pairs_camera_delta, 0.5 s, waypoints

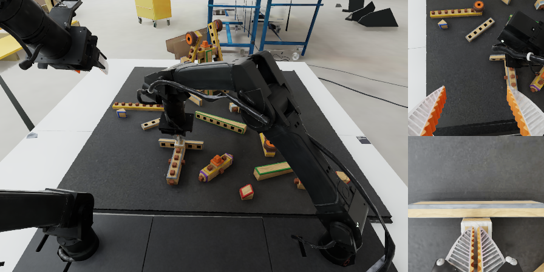R -83 4 741, 1 58 82, 100 7 -6, 5. L -239 -142 454, 9 14 99, 99 8 -11, 59. Camera 557, 1 -77 -64

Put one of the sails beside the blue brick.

R: position x=+8 y=-41 z=-33 rotation rx=-4.8 ry=-3.0 rz=+5.6 grip=-5 | L: position x=+42 y=-36 z=+58 rotation rx=+11.5 ry=+11.9 rz=+10.2 grip=-1
